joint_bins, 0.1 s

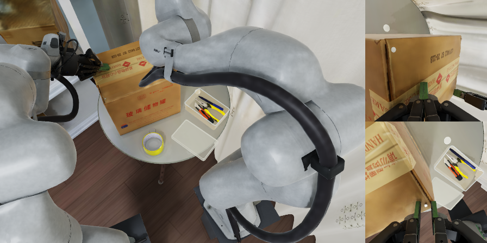R joints 9 -23 -7 -143 -3 120 34, 416 -214 285, 0 0 -100, -46 -89 0, 21. L joints -29 5 25 -125 -66 118 32, 544 3 284, 6 -80 -60, 4 -60 80, 0. Camera -119 5 1055, 41 -19 -89, -42 -91 0

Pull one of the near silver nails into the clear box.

128 128 128 128 128 128 127 1 128 128 128 128 128 128 128 0
